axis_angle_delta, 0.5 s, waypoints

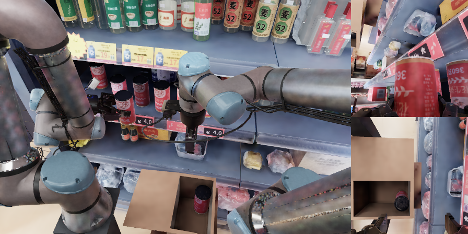R 197 -21 -215, 7 -4 -100, 99 -8 8, 88. L 349 236 -212, 35 -87 -34, 93 37 -1, 66. Camera -328 -6 373, 74 6 -67, 8 -100 0

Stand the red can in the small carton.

right position: 3.3 1.7 8.8; rotation: 0.40 0.92 0.04 4.2
left position: -4.4 -9.0 -0.1; rotation: -0.02 -0.02 -1.00 9.0; gripper: 2.5
